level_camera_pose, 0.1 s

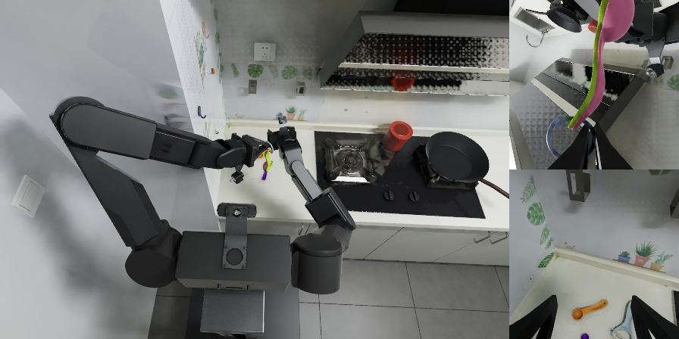R 103 977 761, -23 40 89, 97 -2 26, 65. L 40 740 520, 79 39 47, -60 34 73, 6. Camera 1271, 1 86 51, 100 -1 0
R526744440477540589597498526065 L510685380579539547440534573006

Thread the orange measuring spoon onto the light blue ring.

R522752443480546586598502522065 L510685380579540547440534573000
